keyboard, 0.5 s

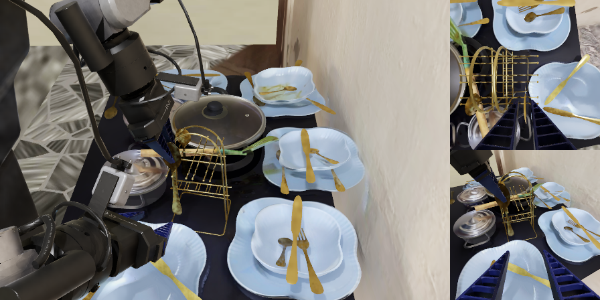R -112 507 461, 39 41 82, 90 0 -43, 51. L -97 496 612, 39 92 -7, -16 -1 -99, 20. Camera 692, 0 62 78, 100 0 0

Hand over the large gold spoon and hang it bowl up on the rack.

L> d6 r65 w15 e6
